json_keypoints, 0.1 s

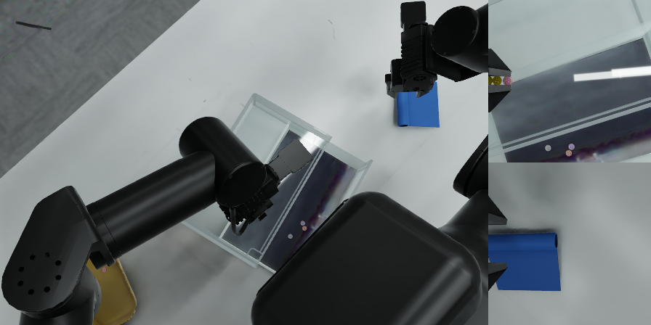R 166 -448 88, -18 -17 -97, -70 -67 25, 40. L 235 -25 135, 0 0 -100, -100 9 0, 9. Camera 192 27 1030, 12 -11 -99, -70 -71 0
{"right": {"points": [188.0, -427.5, 204.2, 187.0, -428.3, 80.5, 144.9, -468.4, 95.8]}, "left": {"points": [234.7, -24.1, 254.5, 220.7, -23.3, 134.4, 249.7, -26.0, 134.6]}}

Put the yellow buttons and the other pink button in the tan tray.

{"right": {"points": [188.2, -427.6, 204.4, 187.0, -428.7, 80.8, 145.2, -468.3, 95.9]}, "left": {"points": [244.6, 12.4, 254.5, 234.2, 12.6, 134.5, 254.2, 11.3, 134.5]}}
